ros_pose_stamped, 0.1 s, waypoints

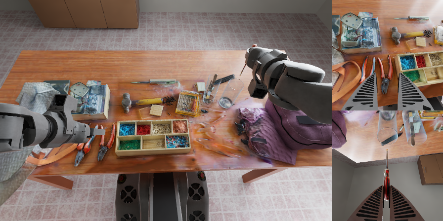R 691 -326 312, 86 -22 -47, 26 97 1, 14. L 466 254 140, 38 -14 -92, -11 -99 10, 59. Camera 188 22 742, 52 -5 -85, -4 -100 3
right_pose: {position: {x: 0.6907, y: -0.3262, z: 0.3121}, orientation: {x: 0.112, y: 0.849, z: -0.063, w: 0.513}}
right_gripper: {position: 0.0141}
left_pose: {position: {x: 0.4658, y: 0.2536, z: 0.1399}, orientation: {x: 0.978, y: -0.042, z: 0.195, w: 0.062}}
left_gripper: {position: 0.0591}

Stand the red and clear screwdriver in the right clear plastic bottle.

right_pose: {position: {x: 0.6887, y: -0.3261, z: 0.2841}, orientation: {x: 0.117, y: 0.850, z: -0.064, w: 0.510}}
right_gripper: {position: 0.0000}
left_pose: {position: {x: 0.4663, y: 0.2528, z: 0.1394}, orientation: {x: 0.978, y: -0.045, z: 0.194, w: 0.064}}
left_gripper: {position: 0.0598}
